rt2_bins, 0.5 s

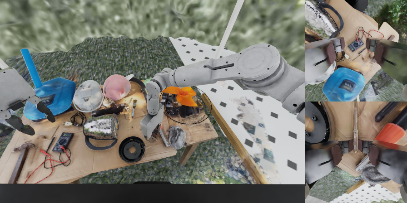R 437 -3 708, 0 0 -100, 80 -60 0, 25. L 391 545 946, -14 -16 -98, -72 69 -1, 83. Base. Head 0 50. Camera 62 -2 1522, 64 0 -76, 0 -100 0

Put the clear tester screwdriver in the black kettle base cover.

0 127 129 128 128 128 128 210 128 128 128 128 128 128 49 128 128 128 128 128
